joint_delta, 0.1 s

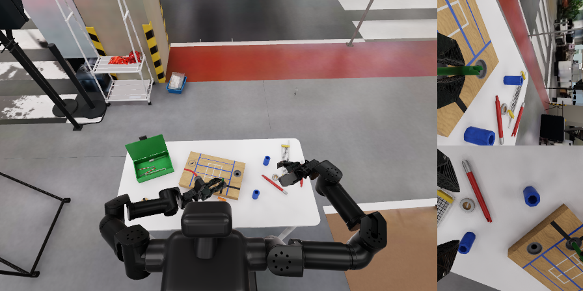R joints -121 -94 126 -111 5 -13 55, 430 -385 206, 34 25 -91, 79 45 42, 69. L joints -52 46 -95 -105 53 -3 16, 440 -65 96, 56 -76 -34, -81 -59 0, 13. Camera -108 -42 1327, 55 -1 -84, -2 -100 -1

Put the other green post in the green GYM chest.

R500500500500500500500501 L483514506463514523509487
